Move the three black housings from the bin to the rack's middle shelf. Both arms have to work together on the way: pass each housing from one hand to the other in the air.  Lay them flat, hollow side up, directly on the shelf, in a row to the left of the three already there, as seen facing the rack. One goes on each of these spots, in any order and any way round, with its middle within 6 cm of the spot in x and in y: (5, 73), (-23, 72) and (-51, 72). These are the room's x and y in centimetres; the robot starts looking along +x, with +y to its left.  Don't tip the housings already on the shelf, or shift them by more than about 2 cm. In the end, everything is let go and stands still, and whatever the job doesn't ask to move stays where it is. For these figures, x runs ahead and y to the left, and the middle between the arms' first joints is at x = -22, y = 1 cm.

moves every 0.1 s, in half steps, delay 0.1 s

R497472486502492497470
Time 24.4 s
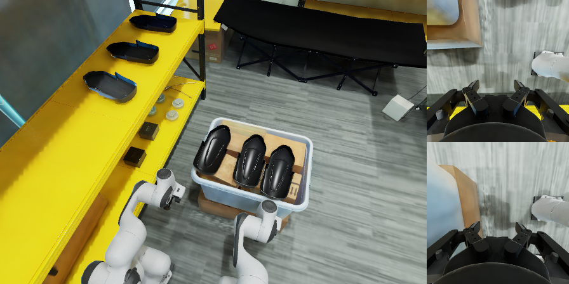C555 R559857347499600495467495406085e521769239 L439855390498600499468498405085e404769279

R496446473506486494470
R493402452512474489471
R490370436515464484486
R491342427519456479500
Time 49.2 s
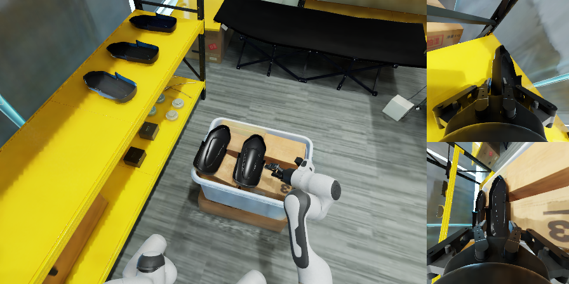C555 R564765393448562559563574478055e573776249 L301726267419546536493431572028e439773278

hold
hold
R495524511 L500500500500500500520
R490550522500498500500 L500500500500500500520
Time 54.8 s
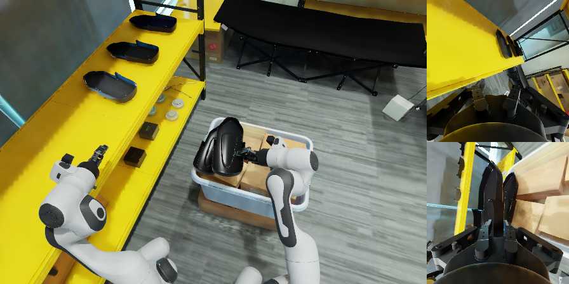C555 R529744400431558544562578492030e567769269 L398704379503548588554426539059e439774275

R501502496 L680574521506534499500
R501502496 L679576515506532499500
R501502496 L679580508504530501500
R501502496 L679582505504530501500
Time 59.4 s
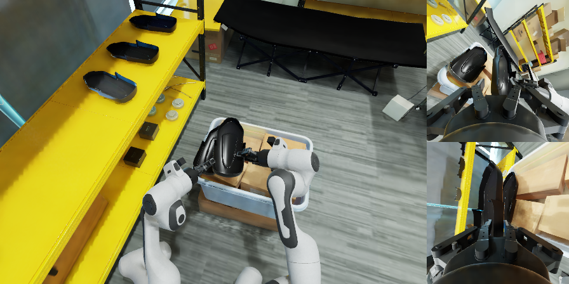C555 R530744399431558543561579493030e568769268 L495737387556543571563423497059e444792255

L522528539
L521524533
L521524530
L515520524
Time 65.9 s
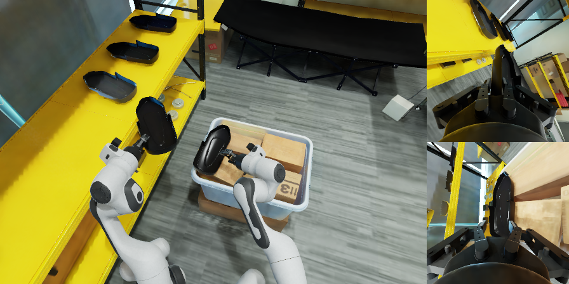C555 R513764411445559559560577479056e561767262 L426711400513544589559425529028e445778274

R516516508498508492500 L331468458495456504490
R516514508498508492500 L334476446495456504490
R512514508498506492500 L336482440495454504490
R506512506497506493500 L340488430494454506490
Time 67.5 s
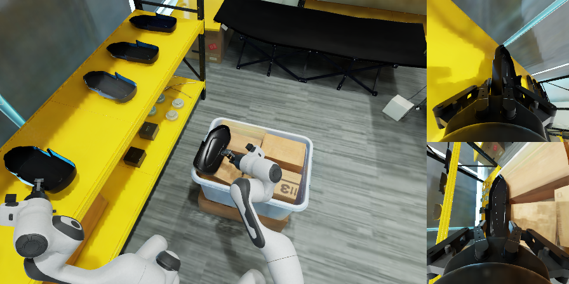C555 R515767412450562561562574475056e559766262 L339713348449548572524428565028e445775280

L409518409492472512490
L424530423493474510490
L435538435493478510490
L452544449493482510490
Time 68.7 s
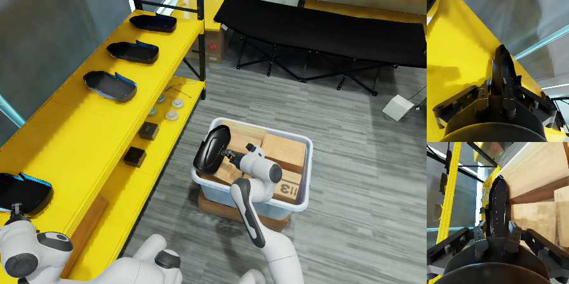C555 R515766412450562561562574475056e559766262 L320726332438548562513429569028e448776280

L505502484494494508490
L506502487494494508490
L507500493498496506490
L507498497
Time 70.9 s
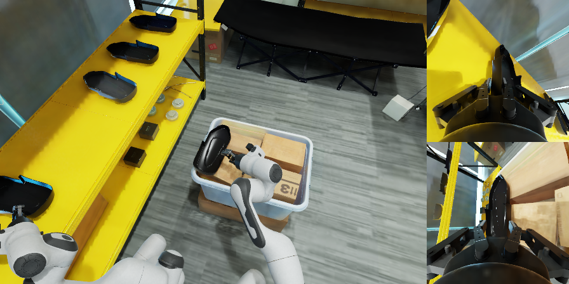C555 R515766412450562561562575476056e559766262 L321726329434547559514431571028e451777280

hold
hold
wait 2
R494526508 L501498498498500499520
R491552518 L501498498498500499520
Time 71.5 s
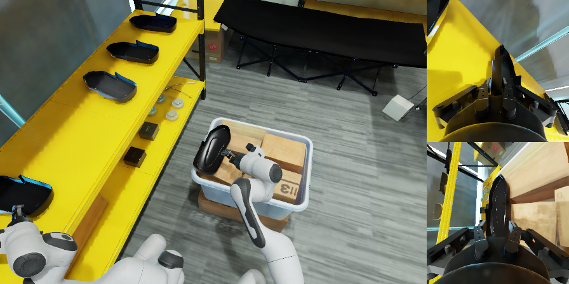C555 R515766412450562561562574476056e559766262 L320726330434547559514431571028e451777280

R483582529 L501498498500500500520
R477600542502504501500 L504498498500500500513
R465592549 L511494491
R456578555501506503500 L520488484
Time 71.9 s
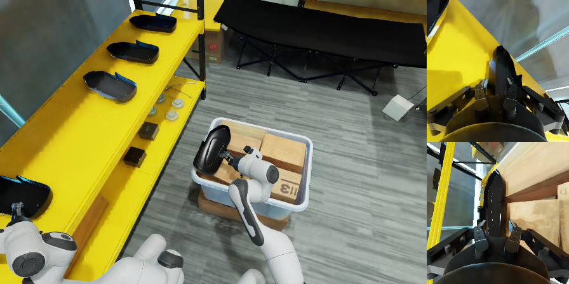C555 R513776414450563559563574476056e560767263 L320726330434547559514431571048e450777280

R455552554501506503500 L534478474
R459532555503506502500 L545470468
R475518546503506502500 L558454464
R489508536503506502500 L564444461
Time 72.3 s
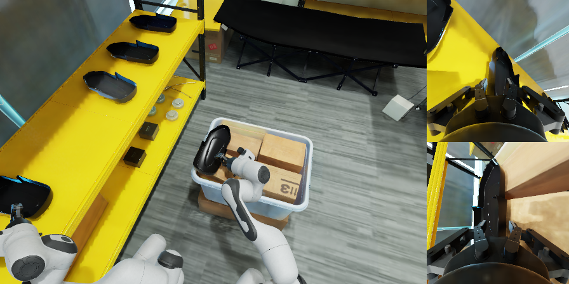C555 R506785418450563559563574475056e558766267 L323722327434546559515431571048e450777280

R498504528503506502460 L571430465
R502498526503506502460 L571420468
R503498524503506502460 L562418479
R502498523503504502460 L548418489
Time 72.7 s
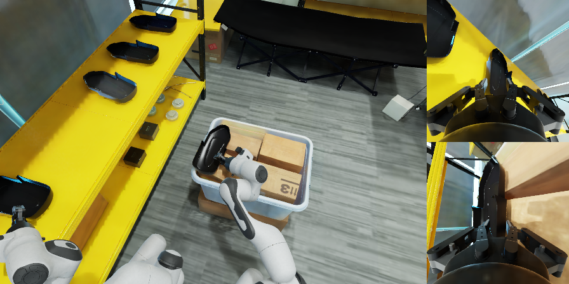C555 R505786419450563559563573475040e557765268 L332713322434546560517431570048e450777280

R502500523502504501472 L524444499499496494500
R502500518503504499472 L506468506499496494500
R503498514501504498472 L496488507499496494500
R503500509 L497500505499496494500
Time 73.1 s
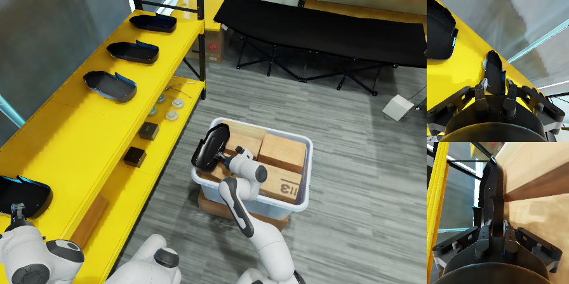C555 R505786422450562560561575475028e556765269 L338702320434545560517431570048e446774282

R503500502
L507502497
L508500496
R501500496 L506500499
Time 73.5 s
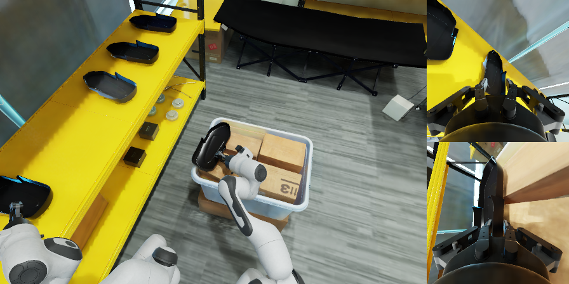C555 R506785423451562561562574474028e554764270 L338702321434547559515431571048e445773282

R501500496
R499500494 L502502504
R498500496 L502502504
R498500496
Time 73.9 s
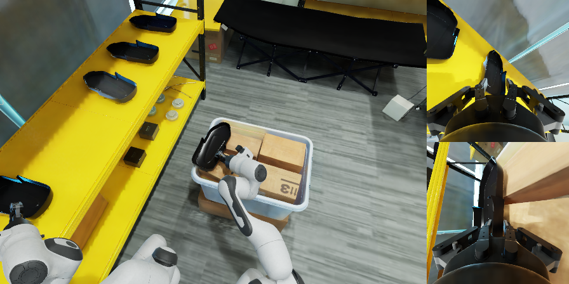C555 R506785423451562561562574474028e554764270 L338702320434547559514431571048e445773282

R498502496
R498502496
R498502496
R498502496
R498502496
R498502496
R498500496
R498500496
R499500497
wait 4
R501478496 L518500524500506500512
R502458497 L536498548500514500512
R504422493500498500490 L563494582501522498510
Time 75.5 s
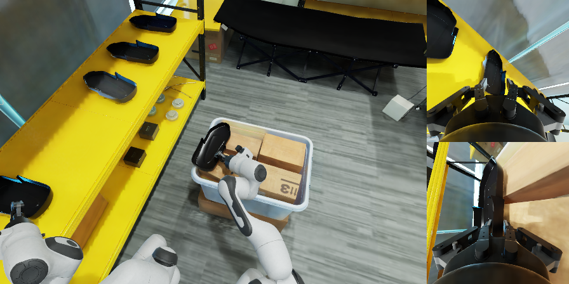C555 R505785423451562561562574474028e554764269 L339702322435548559515431571054e445773282

R510392492 L585492607504530498500
R520368487501498503490 L603488623505538496500
R527360484501496503490 L613490630506542494500
R540364476501494503490 L619492629506542494500
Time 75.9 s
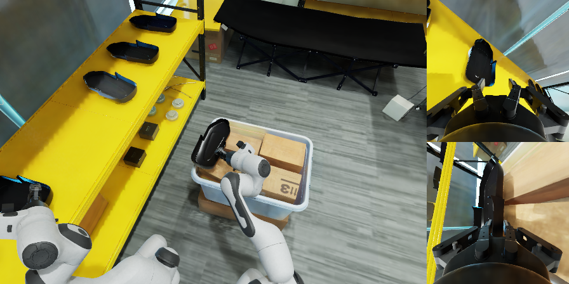C555 R506772420448562559563574477028e554764269 L350701337443549566523432570059e445773282

R549372470499490504490 L620492627506544494500
R562388457499486504490 L622494624506544494500
R570400448501480506490 L626496621506544494500
R578420436503476507490 L631500613506546494500
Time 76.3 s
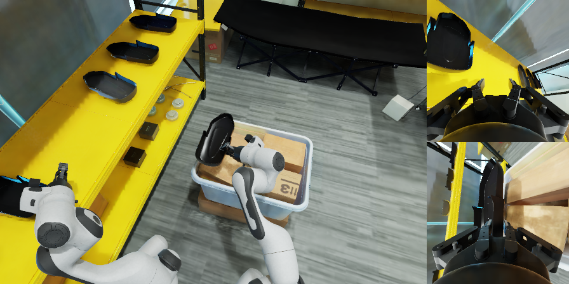C555 R512756415444562556562575479028e555764269 L365699355456549575533431564059e445773282

R582434430502472508490 L635504608506546494500
R577454431502472508490 L642510596507548493500
R571468436502474508490 L648514588507548493500
R544480459503484507490 L651520576507548493500
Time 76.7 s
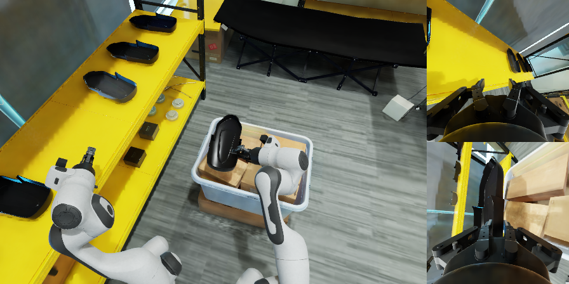C555 R524746404436560548563577487028e559766268 L385700372474549583545430556059e444773281

R519486482502492504490 L655524566507546493500
R499490497 L658530554510546492500
R492494504 L661534546510546492500
R494494506 L661542532510544492500
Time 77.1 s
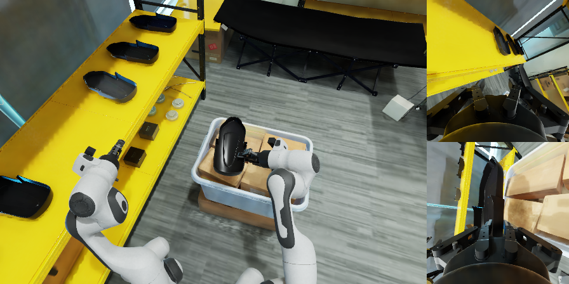C555 R530745398431558544561579492028e564768267 L412704385498550587556429542059e444775277

R498494506 L659550521508544491500
R503496507 L656556507508542491500
R507496507 L654560499510542492500
R508496506 L653562490510542492500
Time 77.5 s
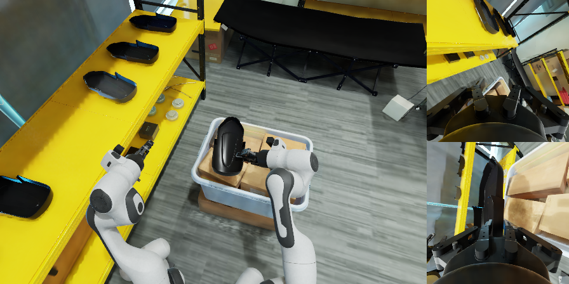C555 R529744398430558543561579493028e564768267 L434710389516549585561427531059e444779271

R505498503 L651564485511542495500
R502498504 L649568481511540495500
L646568479511540495500
L639566479511538495500
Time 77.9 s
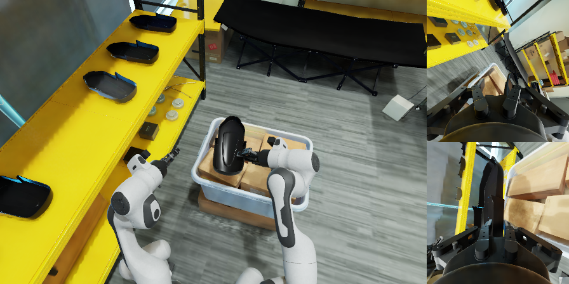C555 R530744399430557543561579493028e564768268 L462722386536548580564425517059e444786262

L632562477512538493500
R501502503 L611552480512532493500
R501502503 L594544481511528495500
R501502503 L555526489511520495500
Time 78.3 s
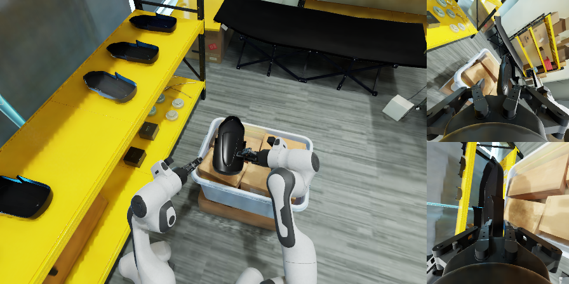C555 R530744399430557543561579493028e564768268 L481731383548547574564424507059e443790256

R501502503 L525508495511514495500
R501502503 L504494501511508495500
R501502503 L497488501508506496500
L497488501508506496500
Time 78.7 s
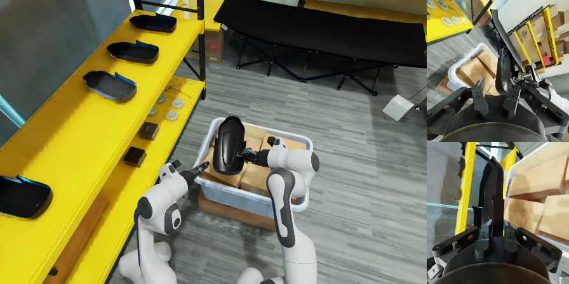C555 R530744399430557543561579493028e564768268 L489736382552547571564424503059e442792254

L497488501508506496500
L497490501508506496500
L496494499504504498500
L497498498
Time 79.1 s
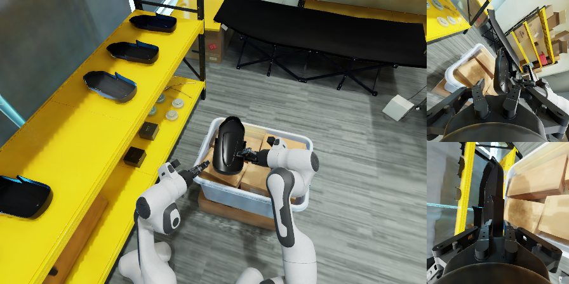C555 R530744399431558543561579493028e564768268 L489734382555544571563422499059e442792254

hold
hold
hold
hold
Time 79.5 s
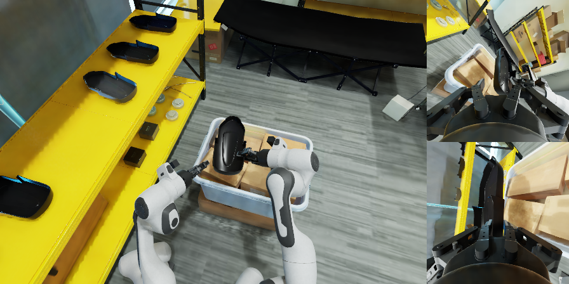C555 R530744399431558544561579493028e564768268 L488734382555543571563422498059e442793254

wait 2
L514510519503502499500
L530520539
L544532558503504499500
L553538569503504499500
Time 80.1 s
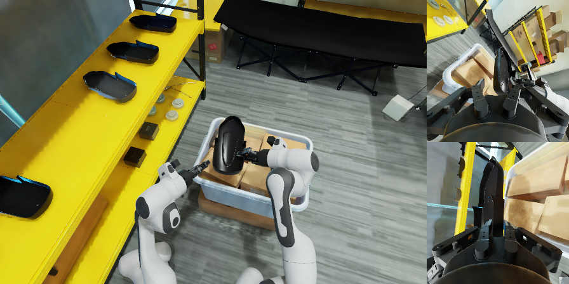C555 R530744399431558544561579493028e564768268 L490736384556542571562422497059e442793254

L542526559
L536518558
L530510553500504500500
L529508550
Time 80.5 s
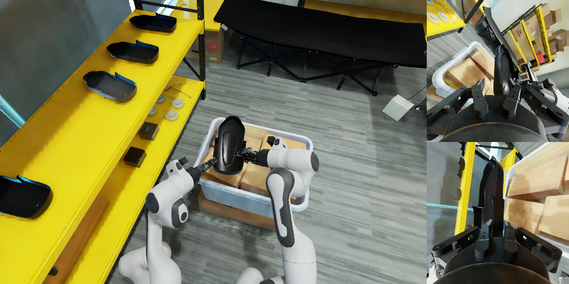C555 R530744399431558544561579493028e564768268 L496741390558541571562422495059e443792255

L527506549
L523504542
L521500538
L517498535
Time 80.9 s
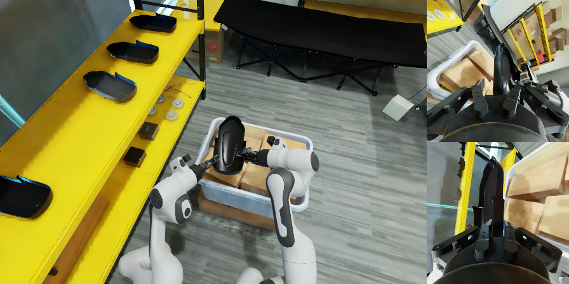C555 R530744399431558544561579493028e564768268 L499744394559541570562422494059e444790257

L517498535
L519498537
L519498537
L519498537
